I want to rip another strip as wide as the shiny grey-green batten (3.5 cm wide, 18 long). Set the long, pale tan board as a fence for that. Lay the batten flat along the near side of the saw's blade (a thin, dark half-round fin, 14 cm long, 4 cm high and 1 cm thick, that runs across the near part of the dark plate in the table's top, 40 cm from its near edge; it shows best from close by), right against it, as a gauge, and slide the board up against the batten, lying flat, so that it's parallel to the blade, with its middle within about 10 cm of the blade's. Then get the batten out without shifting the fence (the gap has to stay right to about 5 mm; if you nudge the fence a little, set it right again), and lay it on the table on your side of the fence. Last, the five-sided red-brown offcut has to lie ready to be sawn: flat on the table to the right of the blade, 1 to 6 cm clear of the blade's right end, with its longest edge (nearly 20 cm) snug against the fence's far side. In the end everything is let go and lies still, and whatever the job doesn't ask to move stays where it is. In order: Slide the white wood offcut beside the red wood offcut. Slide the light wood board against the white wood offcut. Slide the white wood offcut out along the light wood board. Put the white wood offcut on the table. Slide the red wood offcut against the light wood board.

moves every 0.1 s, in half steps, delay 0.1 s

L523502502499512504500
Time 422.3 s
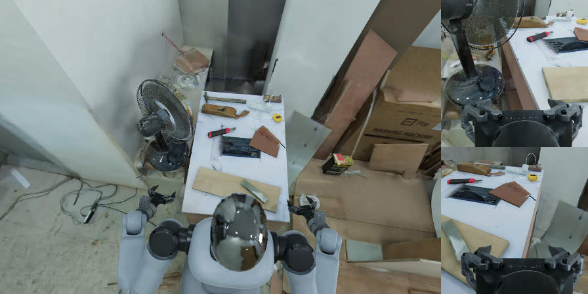C561 R605803347486558580598499518102e586761202 L434806359528560575595496468102e421753214

L548506506497524509500
L581508510497538515493
L602508513497548519493e376474581
L610506513497554519491e363470611
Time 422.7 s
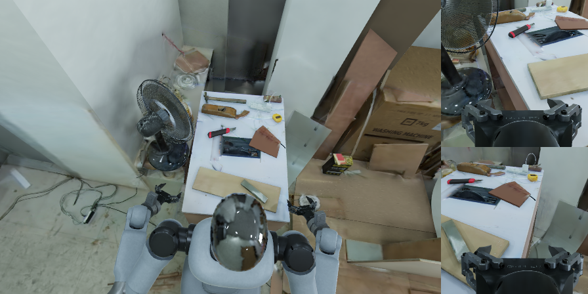C561 R605803347486558580598499518102e586761202 L446808361537565567586503449098e410752222

L609510509496554521495
L606510512496552521493
L608508512498552521495
L604510514498552521492e410436729
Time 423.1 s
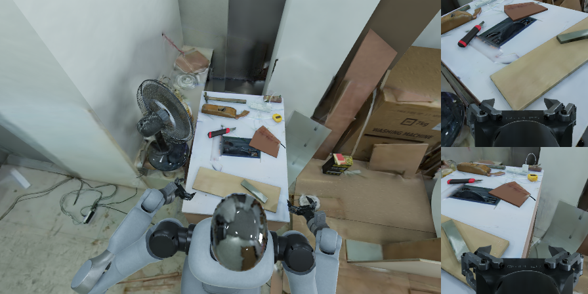C561 R605803347486558580598499518102e586761202 L469810363549573547559512420089e385748252

L602512513496552521494e432402760
L592518512496552525492
L600520513495556527495e523430746
L607524520496566533493e566378805
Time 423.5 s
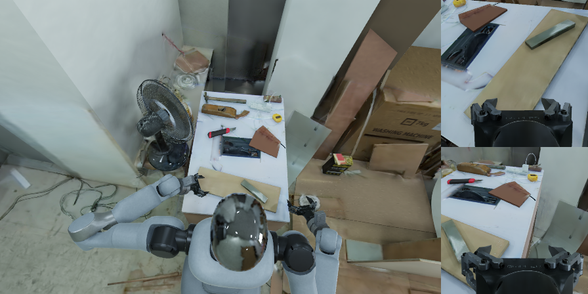C561 R605803347486558580598499518102e586761202 L490810364555577531532514406080e376739291

L615530529498578545495e612346840
L620536536499590555492e658334858
L615544545503602564494e706312862
L602548559509606574492e749292844
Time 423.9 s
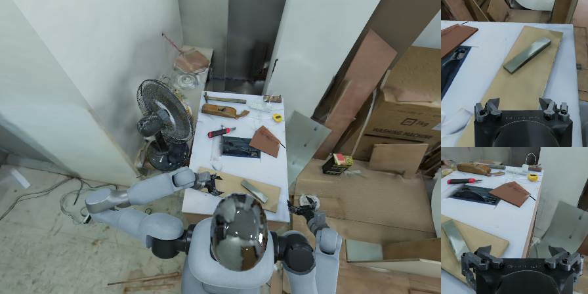C561 R605803347486558580598499518102e586761202 L513810362563577512508509401072e386737320

L586550576515606576495e784282799
L571544591519596572493e796296726
L568528598518576558495e773352635
L556510573511538529495e671436551
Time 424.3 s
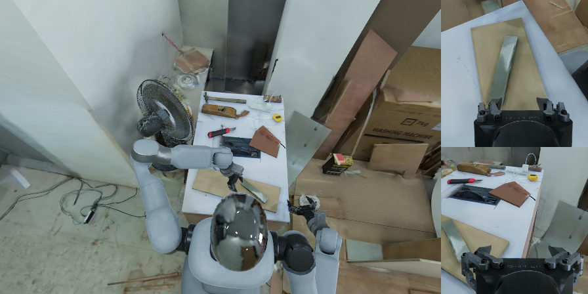C561 R605803347486558580598499518102e586761202 L535816366532593484445504416064e425715363

L537510536502518512500
L513506516499508506500
L508500509
L499500504
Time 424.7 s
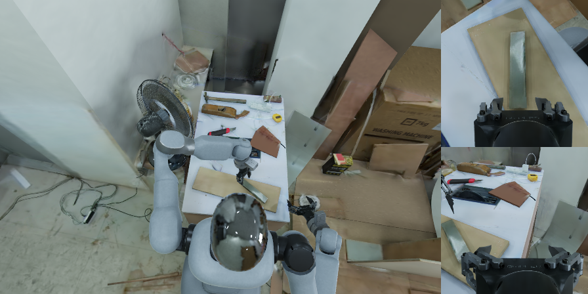C561 R605803347486558580598499518102e587761202 L542818372520596483434500425060e447708369

hold
hold
R489504498498494498495 L500514500
R479506498495488495495 L500528500
R464512494492478491488 L502542498
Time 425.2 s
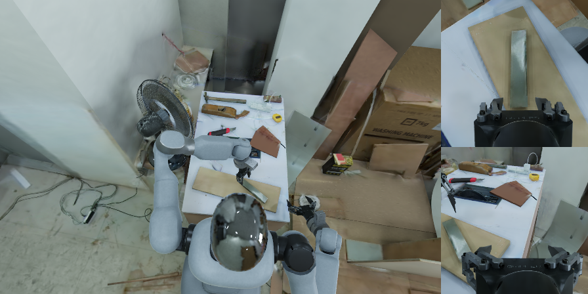C561 R604803347484559579598499521100e589760202 L542819373520596483434500425060e447709369

R452514492490472490490e577456501 L504546497
R450514493490470490485e587452507 L502534498500498500494
R447516489490468490490 L500522500500498500494
R448516491490468490485 L502510500502500500460
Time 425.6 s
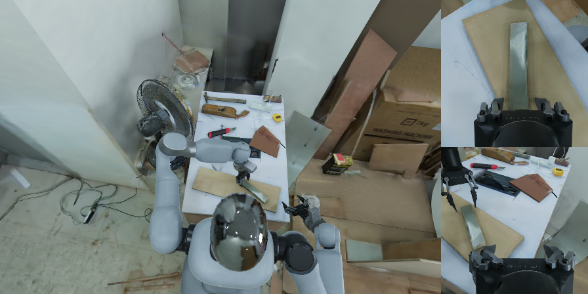C561 R595806345475566571592494539085e602754204 L542827372520596483434500425057e449713369

R448514491490470490489 L502506500502500500460
R450514491490470490485 L502502498500500500472
R448514493490470490489e587464546 L502500498500500500480
R450514495490470488485e591462557 L498488502500500500480
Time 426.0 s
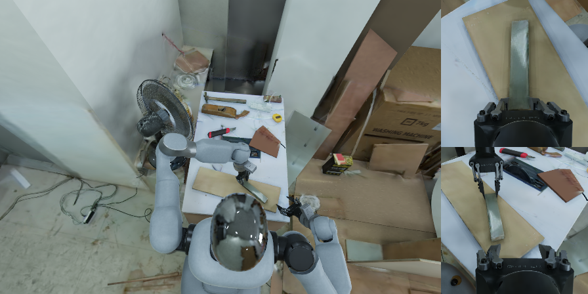C561 R585809344466573560581491558068e616749210 L542828373521596483435501424037e448713369

R447516489490468488489 L495474505500498500480
R448514493490468490485 L476478535500484500490
R450512493490468490489 L456490561500474500490
R452512492492470489485e579460594 L433498591500464500490
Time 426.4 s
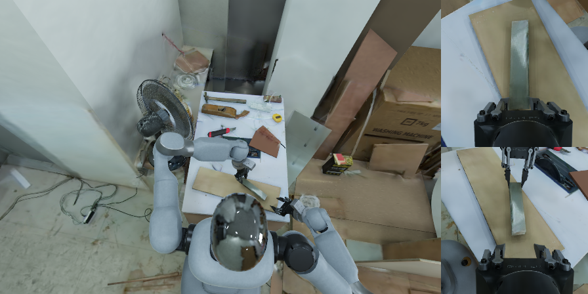C561 R575813342460580545566490575050e633743224 L539824376521596484440500420037e445712369

R452514492490470490490e580450608 L425498605500458500490
R451516488490468488485 L425504615502456500490
R456514493492470487489 L431510614502456500490
R456516493490470488484e551448639 L443522614500462500490
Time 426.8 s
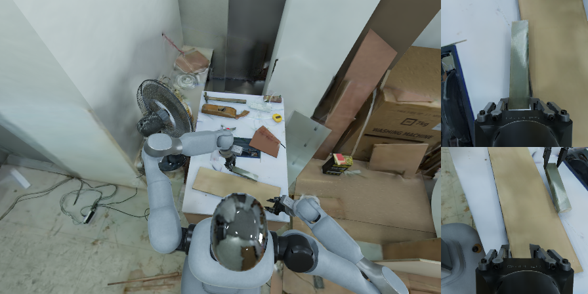C561 R565816340458585531547491588033e647735245 L524825397525596491466500406037e435713367

R459516495490470488489e534462626 L452530618500470500490
R464518494492466491485e521478618 L466528595500478500490
R479514498494476489490e517462607 L483514552502488500490
R492510501494486487494e514446593 L497502515
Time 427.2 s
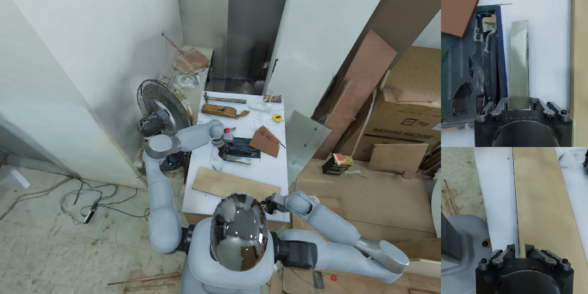C561 R556818338457588520532494595016e653730265 L514830417526597496484500401037e435718367

R486512498493480483500e508432625 L496506525500494498490
R477516496490472479495e491390692 L495510531
R468522493488466476495e471376728 L495508529
R487524494489466471491e464374713 L501504520
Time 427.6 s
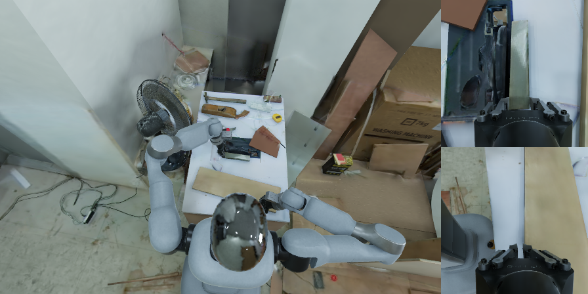C561 R548818337455588513523498597008e653725281 L513832421527596497487500401037e437719367

R516526497492470469494e459374682 L501504518
R538522506497480472500e467398615 L500504510
R535510512501492484500e482446548 L501502504
R511502506
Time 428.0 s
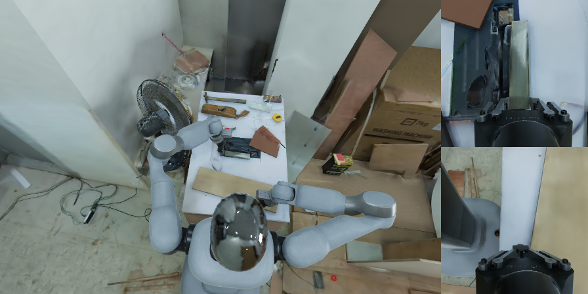C561 R547821336465593503509500600000e649711306 L513832424527596497487500401037e439720367

hold
hold
hold
L500500500500500500516
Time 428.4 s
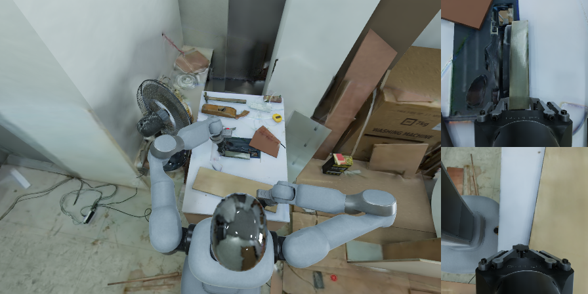C561 R548821337466594503508500600000e648710306 L514832424527596497487500401037e439720367

L500500500500500500516
L496476499500500500513
L493454497
L487438486
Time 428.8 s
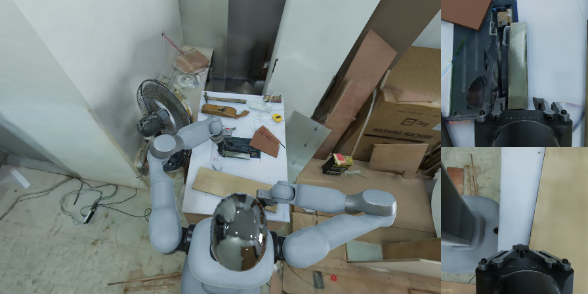C561 R547821337466594503508500600000e648710306 L513830424526596497487500401051e437719367

L487438470
L471462438500500498490
L458486414499500496490
L441502384497500494481
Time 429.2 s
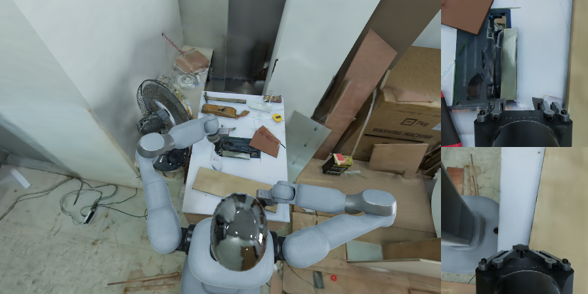C561 R547821337466594503508500600000e648710306 L508820417527596498489501401046e426712363

L439500371499500494486
L436500365499500494479
L439498362497500494485e399488420
L438498365497500494481e405490411
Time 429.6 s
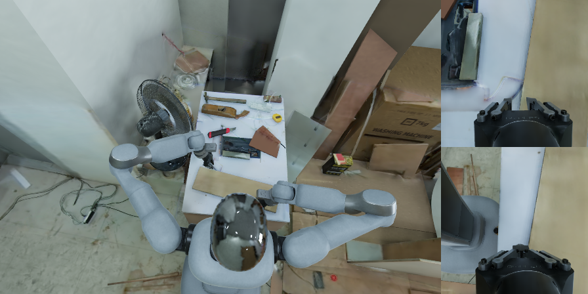C561 R547821337466594503508500600000e648710306 L493821393531595498491501400023e403711349

L438498365499500494488
L451502371499500494486
L468502376497502496492
L486502411
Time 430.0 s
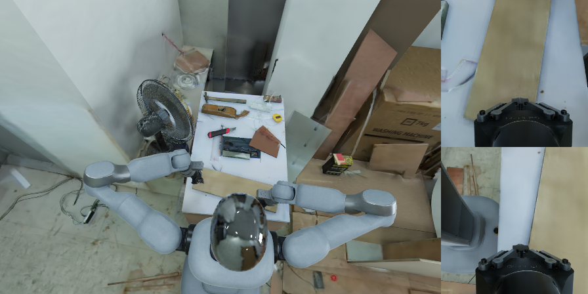C561 R547821337466594503508500600000e648710306 L481821368534594498492501400001e386711331

L498500441
L499500474
L500500488
L500500500
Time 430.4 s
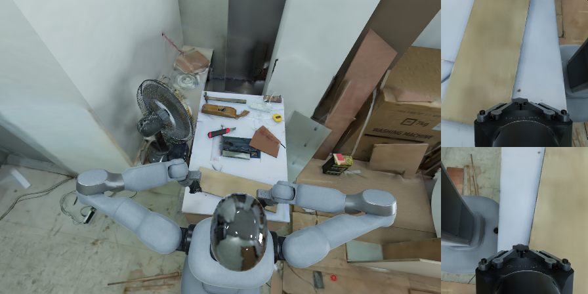C561 R547821337466594503508500600000e648710307 L480821358534594497491500400000e382711324

hold
R502524502 L498522500
R502546502 L498546500
R507554503 L499552504
R505548507e482500538 L500546512
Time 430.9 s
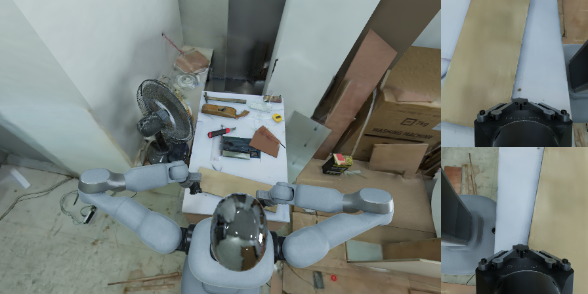C561 R548827338465594504508499600000e647711309 L480827358535594497491501400000e383713326

R513528528e482484536 L509526529
R524510543 L513510538
R539502572 L528498556
R553502592 L538500566
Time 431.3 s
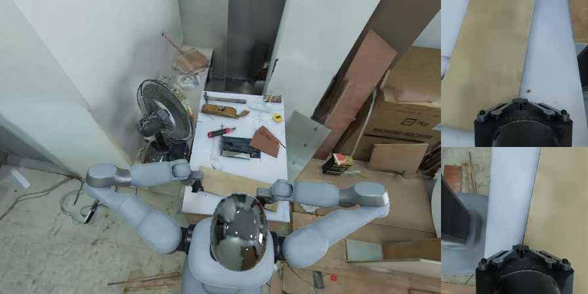C561 R550831343464593502508501600000e645709314 L482832363534594497491500400000e387714333

R560502609 L543500572
R560502609 L539500570e550490554
R552500599 L533500563e547486549
R547500591 L527500560
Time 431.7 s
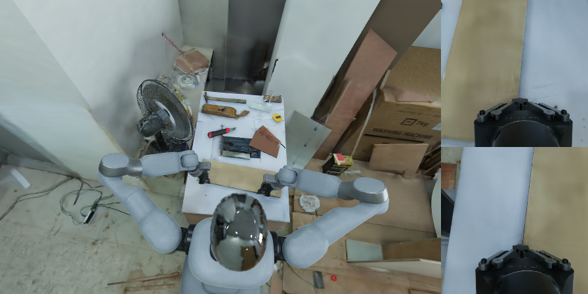C561 R560832361465594502508501600000e643707317 L491832375535594496491500400000e396714344

R529500564 L516500544
R516500544 L508498533
R506500525 L503500526
R504500522 L502500524e517482513
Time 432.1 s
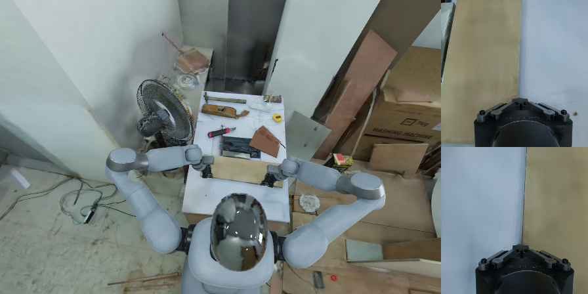C561 R565832373465594503508500600000e641706320 L495832383534594497491500400000e402713349

R502502512 L501498516e512482510
R501502506 L498498511
R501500504 L497498509
R501500504 L497498509
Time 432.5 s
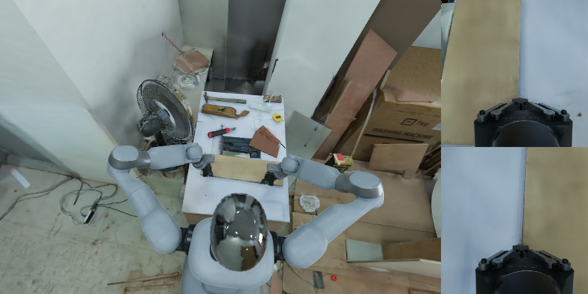C561 R565832374465594503508500600000e640706321 L495832384535594496491499400000e403711350

R501500504 L497498509
R501500504 L499498508
R501500504 L499500506
R501500504 L499500506
R503500504 L499498506
R499492496 L499492496
R498486486 L498486486
R498460490 L500462490
R497440494 L505440495
R493446519 L500446520500500502514e507456503
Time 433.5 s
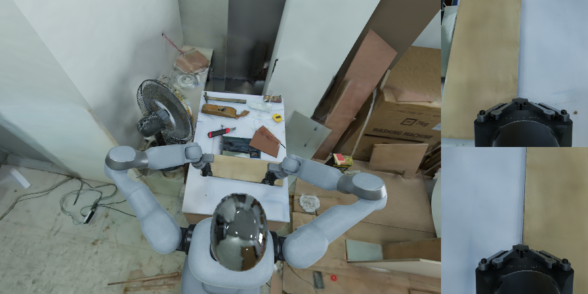C561 R565827374466594504509499600000e641704320 L494826385534594498492501400000e402709349

R488460535 L490464534499502506508e520456513
R480484569498502500500 L465488567501504520522
R469498599 L446500599503502528516
R464508616500502500500 L435504617504502532533
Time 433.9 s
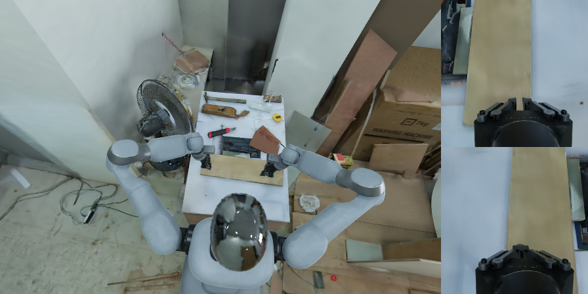C561 R562820385465594504510499600000e637702325 L490820395525597498489501401016e408701353

R462510620498504500500e431536579 L429506626504502536524
R473516614e433544569 L446510621503500528525
R482520607500504500500 L464514616501500520514
R497520574 L476516581500498512508
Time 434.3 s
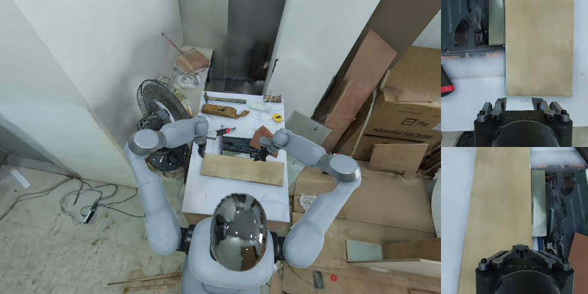C561 R556822410465594504511500599000e624707340 L479821419504600500487501401050e425699362

R501514542 L491512552
R502510514 L495510519
R498506498 L498508500
R496504490 L501504492
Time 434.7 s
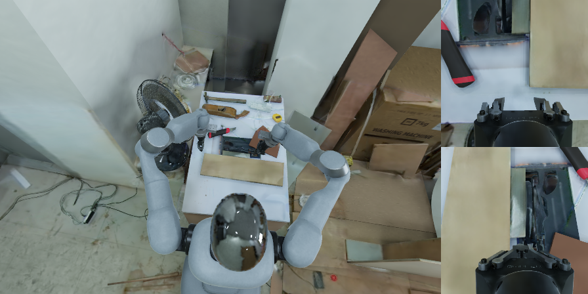C561 R556824419466594506513499599000e618710345 L477823430500600501488501401055e433702365

R496504490 L503504491
R497502492 L503504491
R497502496 L501504494
R497502496 L499502496
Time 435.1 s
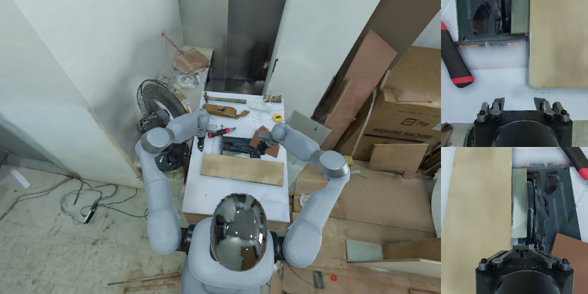C561 R556824418466594505513499599000e618711345 L477823429500600501488501401055e433702366

hold
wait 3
R502518500
R502536502
R496542503
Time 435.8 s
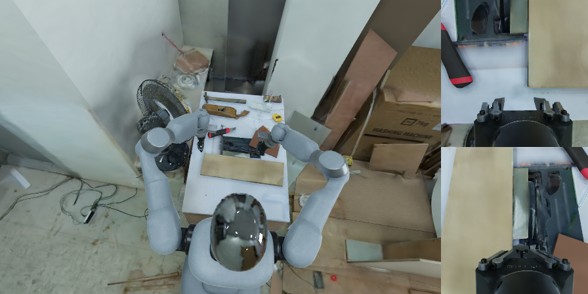C561 R555826418465594505512500599000e617712345 L477823429500600500488500401055e433702366

R491538506
R477520508
R467506508
R443498512
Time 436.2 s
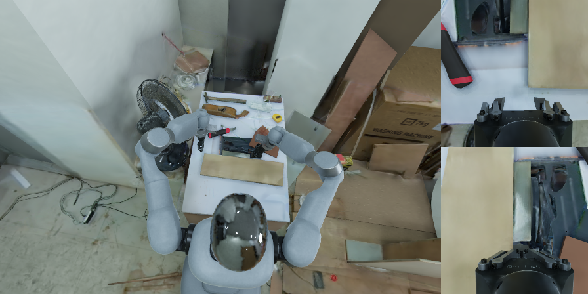C561 R552832418466594504512500599000e614716347 L477823429500600500488500401055e433702366

R425498513
R413498511e457526522
R411498514e453528520
R409498514
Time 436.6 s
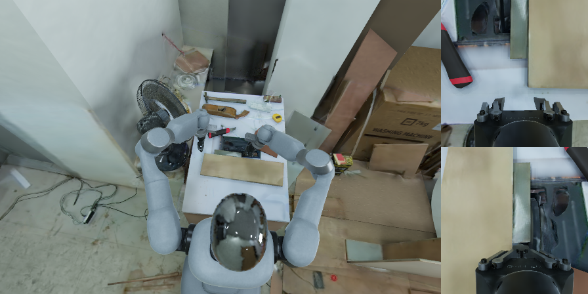C561 R537832420466594504512500599000e606719351 L477823429500600500488500401055e433702366

R411498516
R427498513
R441498510
R461498511
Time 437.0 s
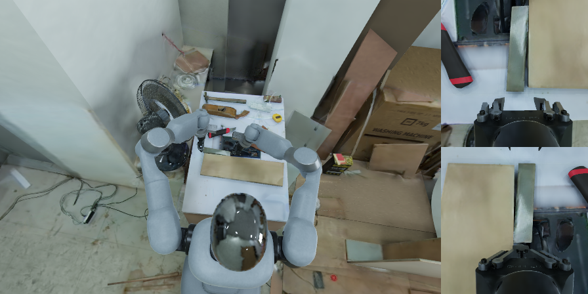C561 R521832421465594504512500599000e596722355 L477823429500600500488500401055e433702366

R471498509
R487500506
R495498505
R501498506
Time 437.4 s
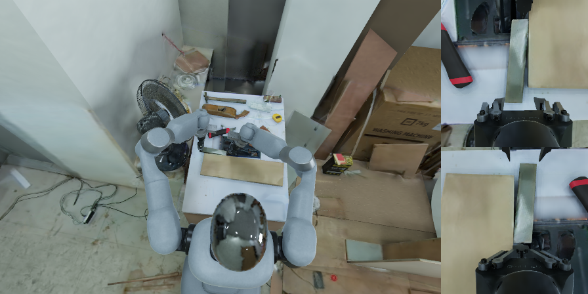C561 R516832422465594504512500599000e592723357 L477823429500600500488500401055e433702366

R501498506
hold
hold
hold
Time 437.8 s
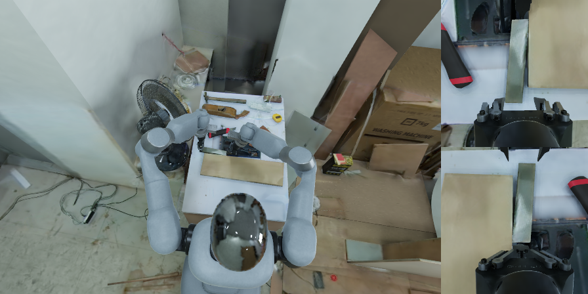C561 R516832423466594505512500599000e592722357 L477823429500600500488500401055e434702366

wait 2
R506494499 L498508511502508510500
R512488498 L494516523503514520500
R514470500 L501532520502510512500
R511456502 L498544513
R507442503 L491538508
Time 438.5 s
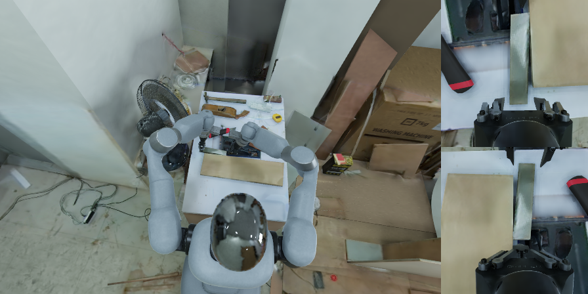C561 R518829422466594504513500599000e594720356 L477828431493600501481500402055e441705368

R506438501 L501524504
R516444511502506500514 L503508506502500502461
R524454518502510502506 L503502504502500502461
R535474528503522504507 L503500506502500500472
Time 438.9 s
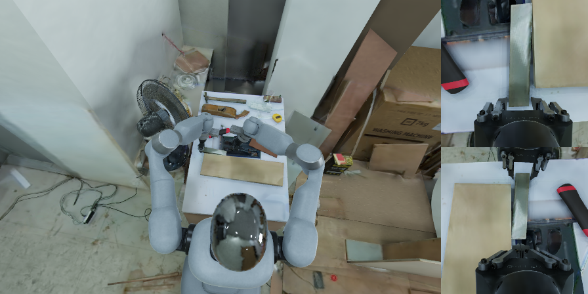C561 R519818423466594505515500599005e598715355 L476833431492600501482500402041e441708368

R547488536505532503500 L503500504502500500480
R553500537505536503510 L503480506502500500480
R553506535503536504509e532500486 L501462508500500500480
R553508537503538506513e526498487 L500446500
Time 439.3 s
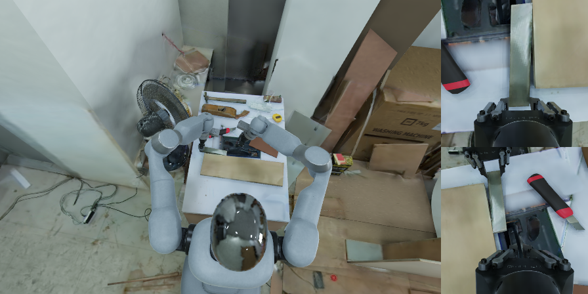C561 R528816431466592516538498593012e605715352 L476831432492600501482500402037e441707368

R560506542504538501508 L500444490
R560504542504536501512 L497466450
R554506539505536505508 L496488418
R558506543505538503512 L495502379
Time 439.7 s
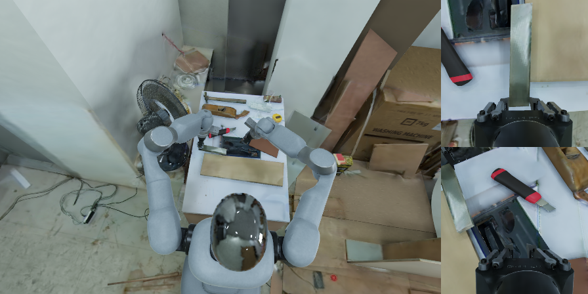C561 R539817440469591528562496579026e609716350 L475822427492600503483501401037e435699365

R562508540505538503509e511492494 L498500360
R560504542504536501512 L498500350
R565502545506538501509 L498500350
R561504544505538503512 L497500358
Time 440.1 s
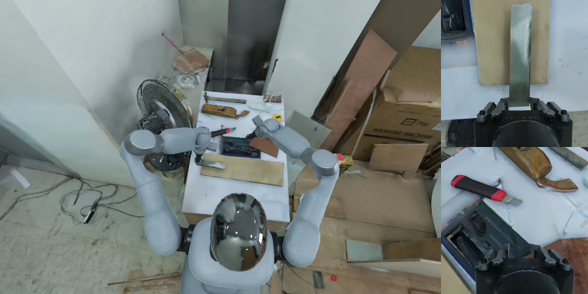C561 R550818449476589539581496559040e611716349 L473822400492600502483501401037e422692359

R558508539503538506508e500504500 L491498368e521414480
R561504544505538503512e494498503 L490508396e524442488
R561502546506536501509 L492516420
R555502547507538503512 L494536456
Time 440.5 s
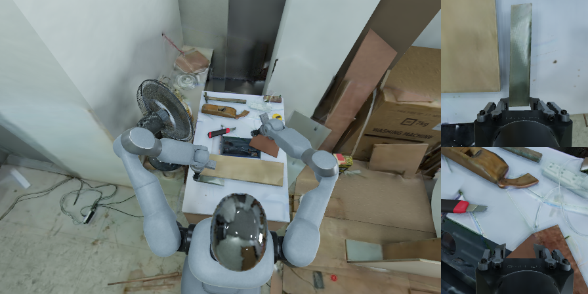C561 R562819458486587547594497533053e611719349 L472823377492600502482501402037e423681356

R556508541505538503508 L499552480e532516521
R548508544505536503512e474508513 L497544494e544504521
R547508547505538503509e465508518 L497526505
R539512548504522499506 L499510506
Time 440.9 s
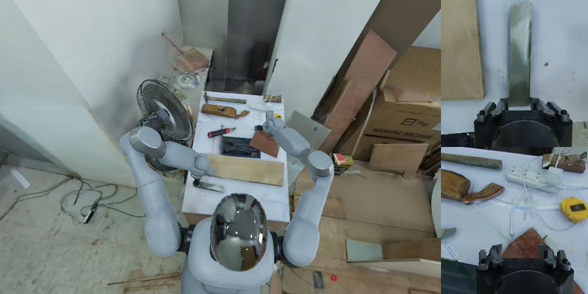C561 R572820467497585552600500506067e608723350 L471832372492600501482500402037e428682359

R527518548502508500500 L501502504e537478504
R520518533 L501500504502500500524e547468504
R514512522 L499500504502502502524
R508504511 L496480503500500502522
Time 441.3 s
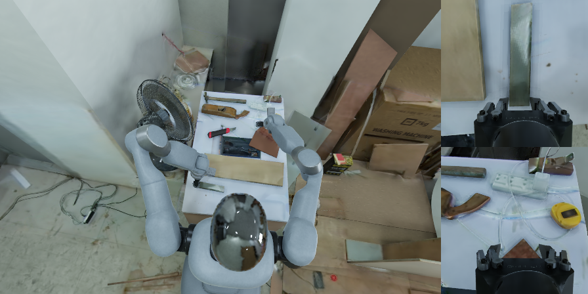C561 R576823475500585553600500500070e599726354 L472833373492600502482500402047e434679359

R507502503 L498460502500500500508e525448481
R504502499 L485438497501494492517e499422458
Re495484505 L467424487500488486515
Re495482505 L453428474498480476528
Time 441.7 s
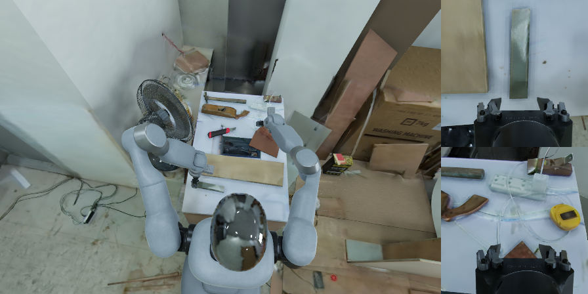C561 R576824475500585553600500499070e598726354 L470823372496600501485501401070e432670353

R505494505 L449438466499476470521
R499494504 L458458471498480478519e425466422
L476472480498488486510e465476449
L487486494499494494505
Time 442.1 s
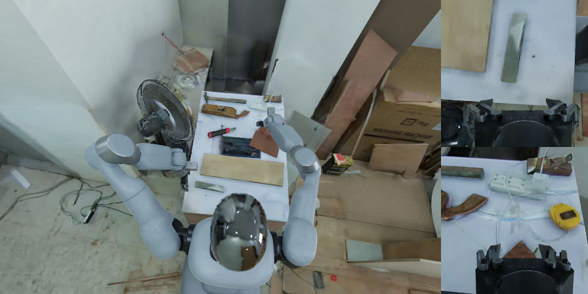C561 R577824476501585553600499499071e597725355 L461812367513599500498500400098e413662337

L494496499
hold
hold
hold
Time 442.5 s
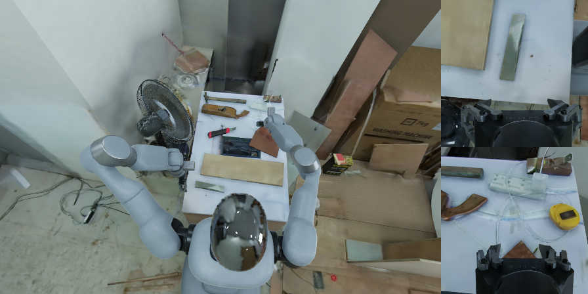C561 R577824476501585553600499499071e597725355 L460811366515599500500500400101e411661335

hold
hold
hold
hold
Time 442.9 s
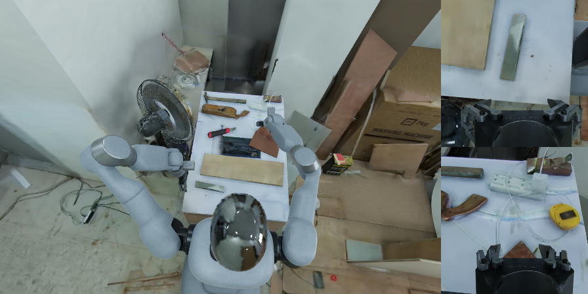C561 R577824476501585553600499499071e597725355 L460811366515599500500500400101e411661334

hold
R500520500
R500538500
R503550495
R507546495
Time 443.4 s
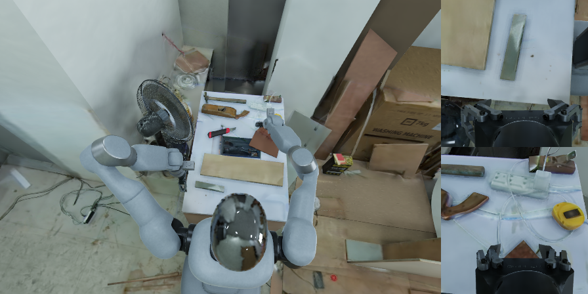C561 R576827476500584554600500500071e595727355 L460811366515599500500500400101e411660334

R507534495
R506526491496500501500
R503516481490498500500
R503510473486496498500
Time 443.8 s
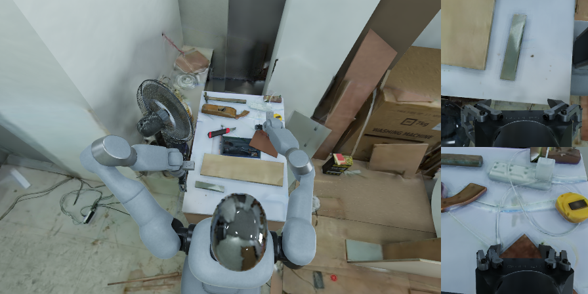C561 R576833474500586552600500500071e593730355 L460811366515599500500500400101e411660334

R493504461482486499500
R489502451477478498500
R491502447477474496500
R501504445478472490500
